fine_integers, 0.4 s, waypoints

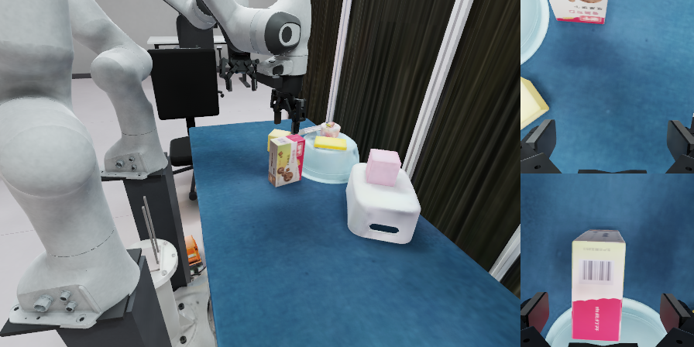R 459 90 189, -1 -1 -100, -35 94 0, 85. L 351 284 253, 3 -35 -94, -93 -35 10, 85. Camera 256 -666 501, 14 84 -52, 99 -16 1
45916,8974,18929,5525,-30823,82,8491,35052,28369,25280,23563,-15988,3294,8500

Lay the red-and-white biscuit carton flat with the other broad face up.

46752,8507,13667,4809,-31071,28,8500,35051,28376,25278,23580,-15973,3280,8489
